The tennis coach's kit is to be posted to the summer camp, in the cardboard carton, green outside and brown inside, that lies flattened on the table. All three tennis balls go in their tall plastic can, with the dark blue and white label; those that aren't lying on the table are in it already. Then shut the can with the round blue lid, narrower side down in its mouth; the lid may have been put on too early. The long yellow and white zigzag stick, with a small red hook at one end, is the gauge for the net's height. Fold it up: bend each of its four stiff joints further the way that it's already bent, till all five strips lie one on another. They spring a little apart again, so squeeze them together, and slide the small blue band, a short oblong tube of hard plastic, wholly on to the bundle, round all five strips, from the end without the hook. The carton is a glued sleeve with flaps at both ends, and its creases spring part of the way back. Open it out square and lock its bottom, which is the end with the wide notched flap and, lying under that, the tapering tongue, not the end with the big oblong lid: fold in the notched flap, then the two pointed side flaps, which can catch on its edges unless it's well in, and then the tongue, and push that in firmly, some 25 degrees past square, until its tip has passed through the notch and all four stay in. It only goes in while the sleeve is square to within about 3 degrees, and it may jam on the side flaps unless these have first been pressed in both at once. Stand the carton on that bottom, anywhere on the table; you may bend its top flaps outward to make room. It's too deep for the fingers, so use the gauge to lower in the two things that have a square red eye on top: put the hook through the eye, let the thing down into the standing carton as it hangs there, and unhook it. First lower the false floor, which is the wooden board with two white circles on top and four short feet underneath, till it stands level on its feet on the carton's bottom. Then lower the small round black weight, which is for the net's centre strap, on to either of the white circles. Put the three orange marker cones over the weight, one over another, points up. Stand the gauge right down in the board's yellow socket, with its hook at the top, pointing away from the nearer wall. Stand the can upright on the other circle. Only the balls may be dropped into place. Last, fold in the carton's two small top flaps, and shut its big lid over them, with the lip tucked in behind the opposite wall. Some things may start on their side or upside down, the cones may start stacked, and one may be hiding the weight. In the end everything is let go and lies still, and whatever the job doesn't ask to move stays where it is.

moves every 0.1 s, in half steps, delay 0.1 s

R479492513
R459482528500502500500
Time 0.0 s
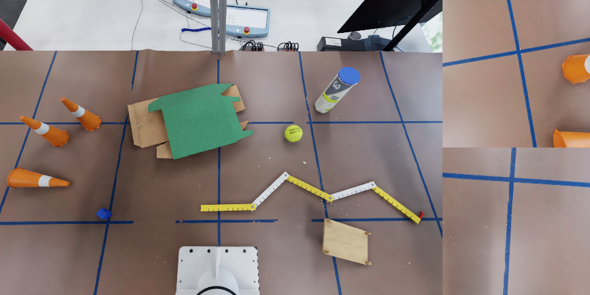C569 R705656313506600496600494508088 L294644313499600505599501483088

R422468549500506502500
R393456571502508502500
R366444588502512502500
R346436599502514502500
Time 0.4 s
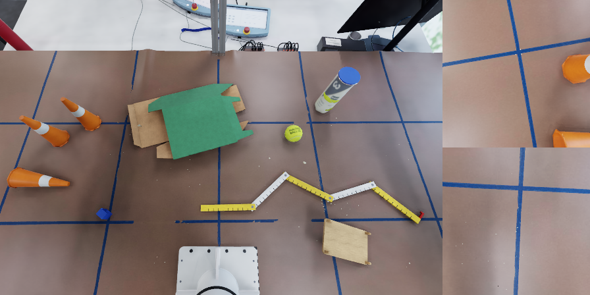C569 R698653318506600496600495506088 L294644313499600505599501483088

R332430607502518502500
R325428612502518504500
R321426614504520504500
R319426614504520504500
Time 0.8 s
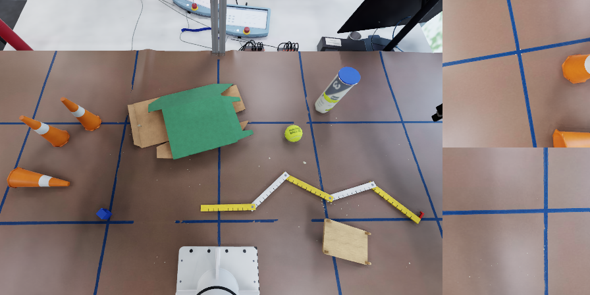C569 R679645331505600496600495499088 L294644313499600505599501483088

R317426614504522504500
R317424614504522504500
R317426614504522504500
R319426614502522504500
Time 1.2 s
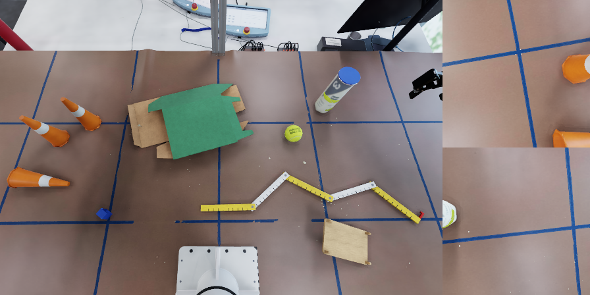C569 R657636345503600498599497490088 L294644313499600505599501483088

R317432614502520504500
R317436614502520504500
R319456614502518502500
R323476612502516502500
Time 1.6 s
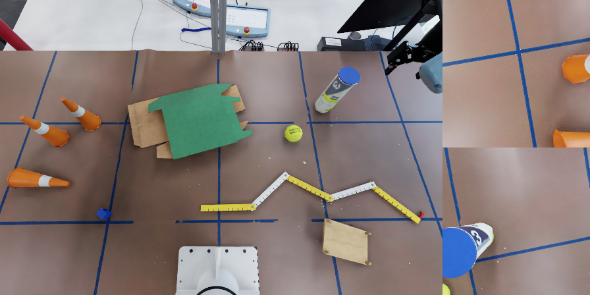C569 R633627361501600499598499480088 L294644313499600505599501483088

R356514590502514502500
R389546569502510502500
R428564543502506500500
R457572526
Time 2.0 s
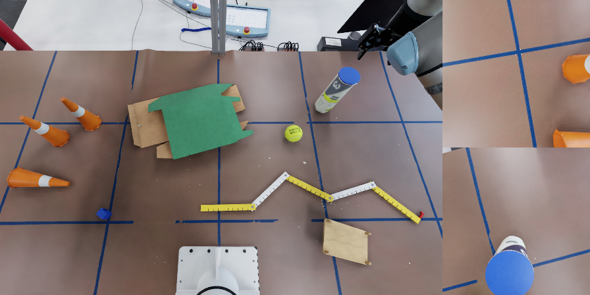C569 R617629371500600499597500475088 L294644313499600505599501483088

R477556513
R486538507
R494522502
R498512500
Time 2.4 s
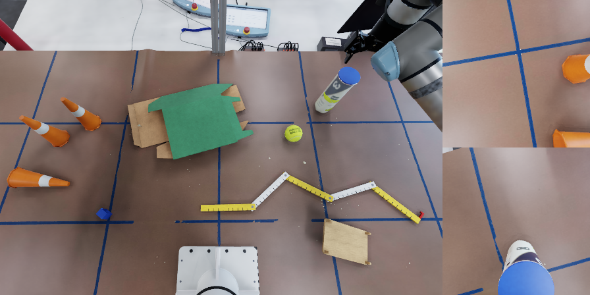C569 R614635373501600500597499474088 L294644313499600505599501483088

R500508500
R500504500
hold
hold
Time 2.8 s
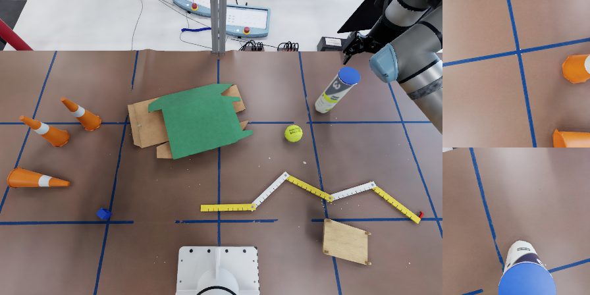C569 R614636373501600500597499474088 L294644313499600505599501483088

hold
R500520500
R500540498
R500556498
R500566498
R500562498
R500554498
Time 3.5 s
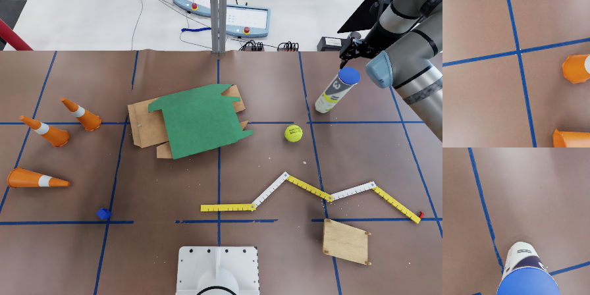C569 R614643373501600500597499474088 L294644313499600505599501483088

R500538500
R500524500
R500512500
R500506500
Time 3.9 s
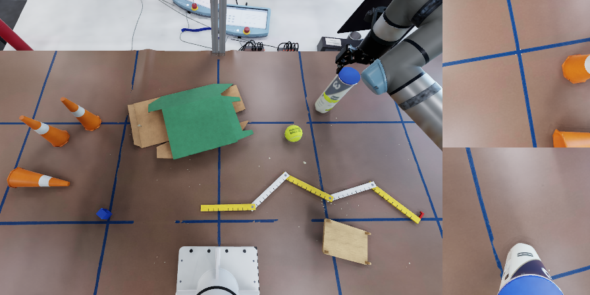C569 R614647373501600500597499474088 L294644313499600505599501483088

hold
hold
R500502500500500502460
R500502500500500502460
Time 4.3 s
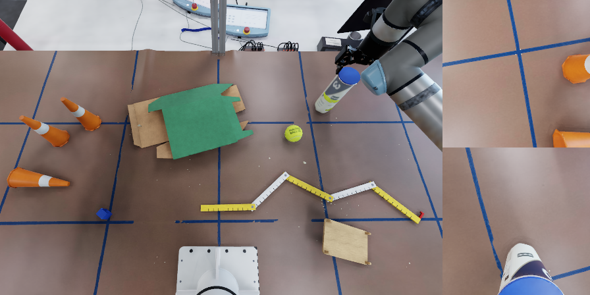C569 R614648373501600500597499474088 L294644313499600505599501483088

R500502500500500500460
hold
R500500500500500500460
R500500500500500500460
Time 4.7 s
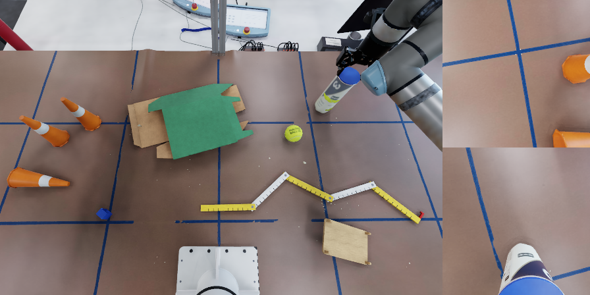C569 R614648373500600500597500474074 L294644313499600505599501483088

R500500500500500500460
R500482500
R500462500
R500446500
R498432502
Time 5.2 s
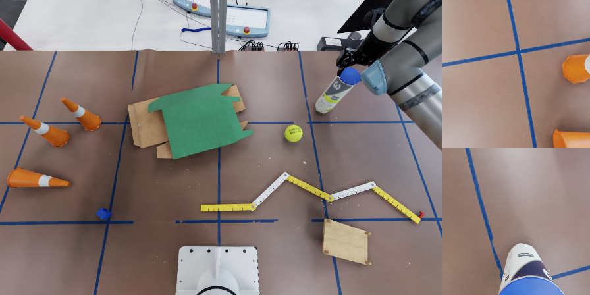C569 R614646372501600499597499474074 L294644313499600505599501483088

R498444502
R498460502
R498474502
R498484502
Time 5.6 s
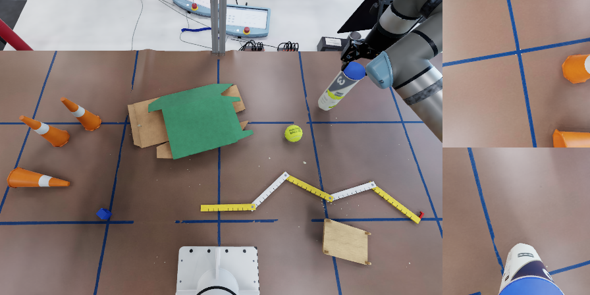C569 R614641372501600500597499474074 L294644313499600505599501483088

R498490502
R498496502
hold
hold
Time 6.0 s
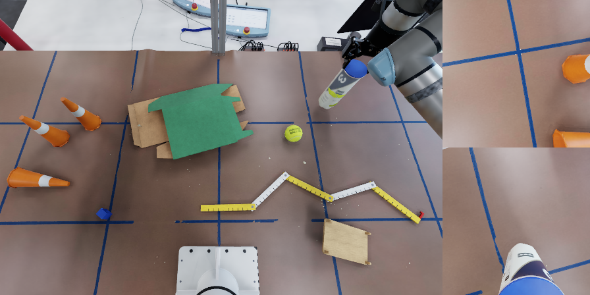C569 R614639372500600500597500474074 L294644313499600505599501483088

hold
hold
R502504500
R502504498
hold
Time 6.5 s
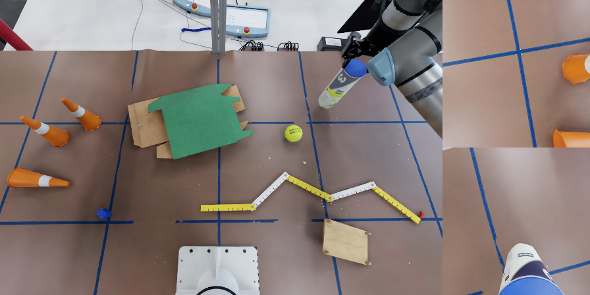C569 R614639373500600500597500474074 L294644313499600505599501483088

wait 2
R502514498
R500528498
R500538498
R500546500
R500544500
R502538500
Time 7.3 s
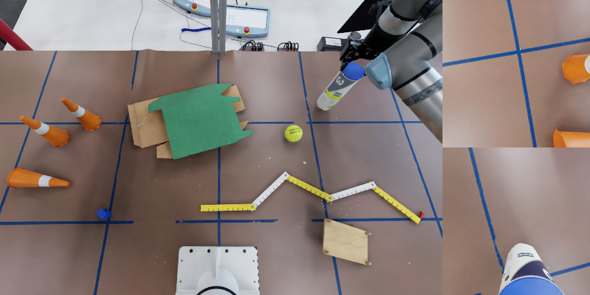C569 R614643373500600500597500474074 L294644313499600505599501483088

R502530500
R502526500
R500518500
R500512498
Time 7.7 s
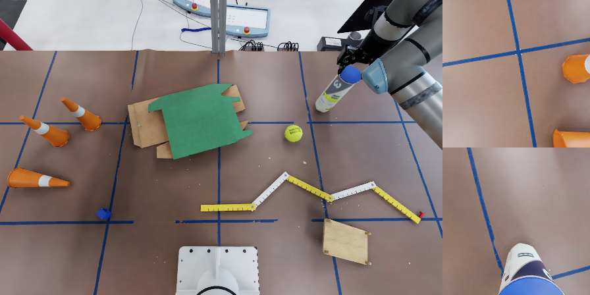C569 R614647373500600500597500474074 L294644313499600505599501483088

R500506498500500500514
R500504498500500500511
R500502500500500500511
R500502500500500500511
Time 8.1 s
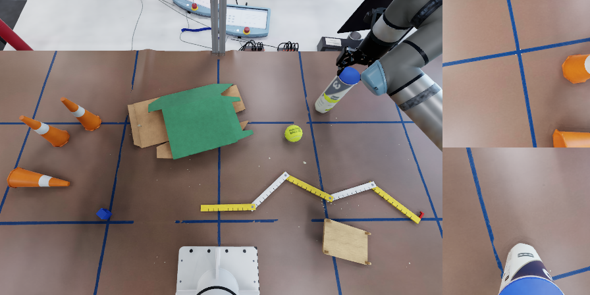C569 R614648372500600500597500474079 L294644313499600505599501483088

R500500500500500500506
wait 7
R500498500
R500496500
hold
hold
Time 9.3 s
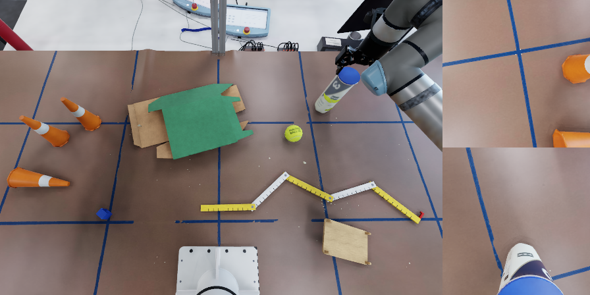C569 R614648372500600500597500474085 L294644313499600505599501483088

hold
hold
R500496502500500500460
R500498502500500500460
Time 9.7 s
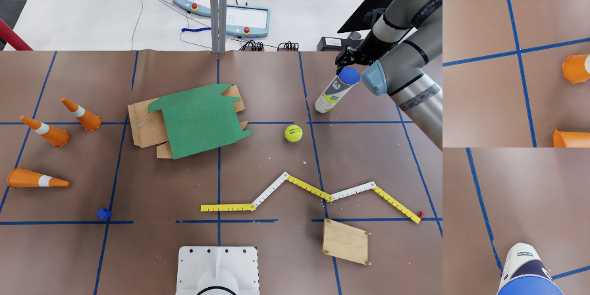C569 R614648372500600500597500474085 L294644313499600505599501483088

R500498502500500500460
hold
R500500500500500500460
R500500500500500500460
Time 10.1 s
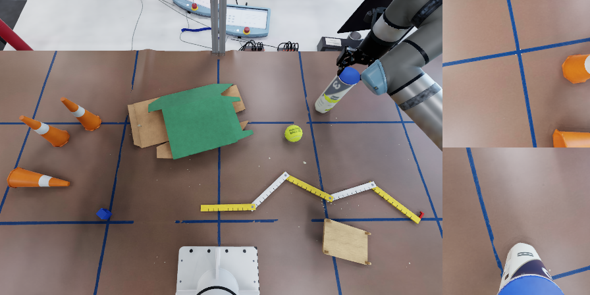C569 R614647372500600500597500474073 L294644313499600505599501483088

R500500500500500500460
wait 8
R500486500
R500474500
R500462500
R500456500
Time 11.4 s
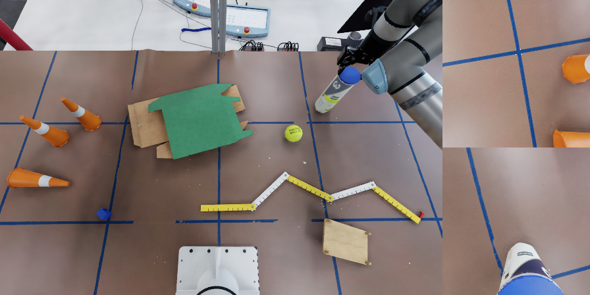C569 R614646372500600500597500474073 L294644313499600505599501483088

R500464500
R500474500
R500486500
R500492500
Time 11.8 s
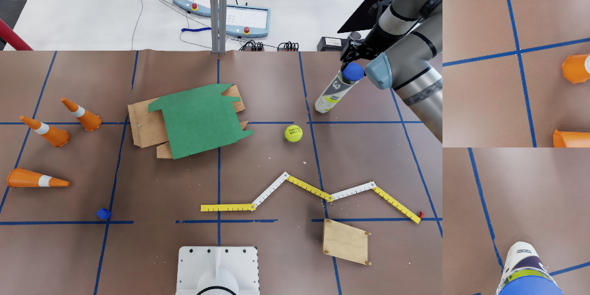C569 R614642372500600500597500474073 L294644313499600505599501483088

hold
hold
hold
hold
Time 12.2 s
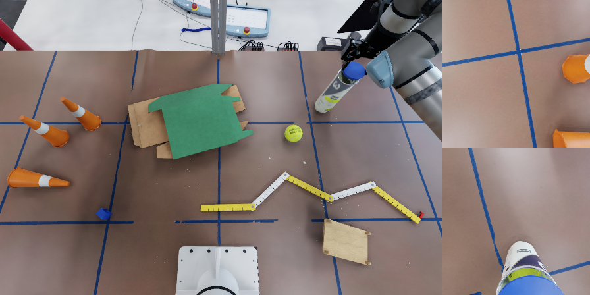C569 R614641372500600500597500474073 L294644313499600505599501483088

hold
R500476494
R502450490
R516454443
R530468401
R542516360
R553558332
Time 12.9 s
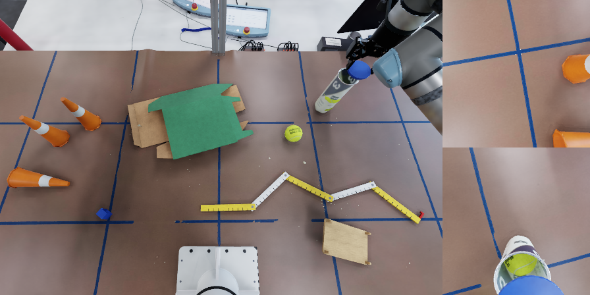C569 R615636367500600500597500475073 L294644313499600505599501483088

R561604329
R567636333
R575666375
R582688412
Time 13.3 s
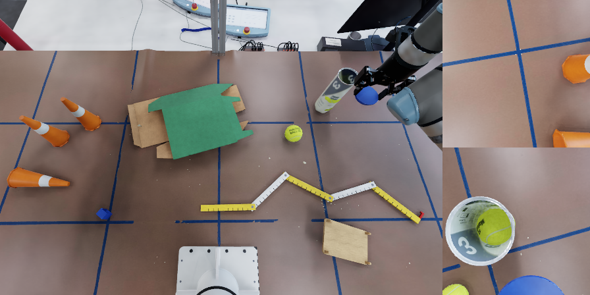C569 R623649346500600500597500474073 L294644313499600505599501483088

R578702451
R573712479
R554694492
R538676496
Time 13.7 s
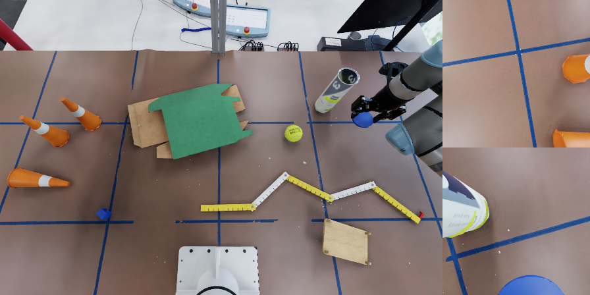C569 R632672341500600500597500475073 L294644313499600505599501483088

R524644497
R514618495
R508600498
R504588498
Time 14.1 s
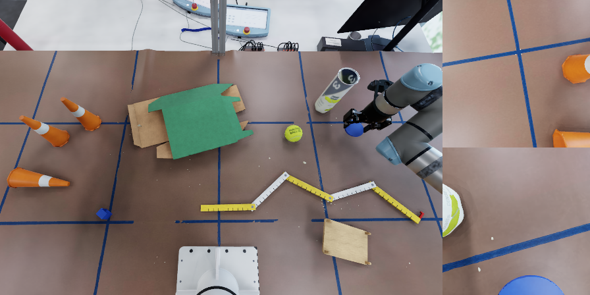C569 R634688340500600500597500474073 L294644313499600505599501483088

R502564498
R502544498
R500526498
R500514498
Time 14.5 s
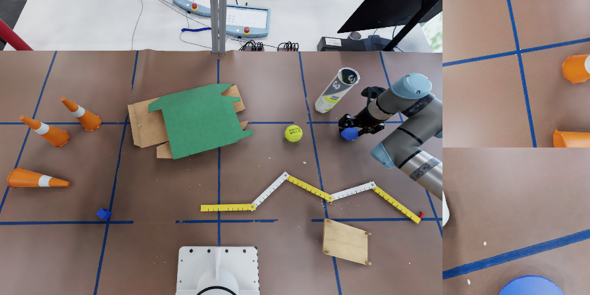C569 R635696340500600500597500474073 L294644313499600505599501483088

R500508498500500500515
R500506498500500500515
R502504498500500500515
R502502498500500500515
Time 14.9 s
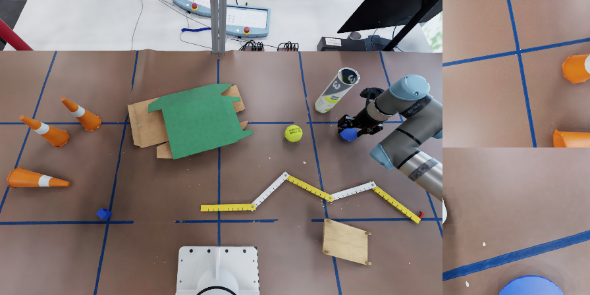C569 R635697340500600500597500474077 L294644313499600505599501483088

R502502498500500500511
hold
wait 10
R500472500
R500446500
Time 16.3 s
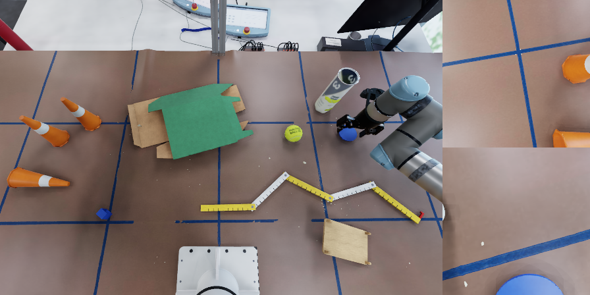C569 R635697340500600500597500474088 L294644313499600505599501483088

R488406501500506500500
R478376501500514500500
R432364499500530500500
R388360497500546500500
